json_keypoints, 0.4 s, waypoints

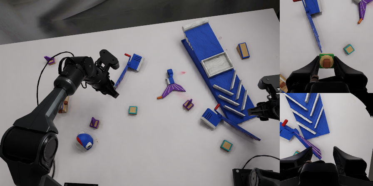R 203 -356 140, 16 -3 -99, -1 -100 3, 48. L 372 159 120, 16 -20 -97, -75 -66 1, 31. Camera -4 -1 843, 42 6 -91, -8 -99 -10
{"right": {"points": [183.2, -351.5, 258.3, 203.1, -321.7, 138.8, 202.6, -389.5, 141.1]}, "left": {"points": [353.2, 182.1, 236.6, 353.1, 142.0, 120.7, 391.2, 175.2, 120.2]}}

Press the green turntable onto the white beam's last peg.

{"right": {"points": [182.9, -351.4, 258.2, 202.9, -321.8, 138.8, 202.5, -389.4, 141.1]}, "left": {"points": [390.8, 240.2, 240.4, 408.6, 215.6, 123.9, 420.0, 232.1, 123.9]}}
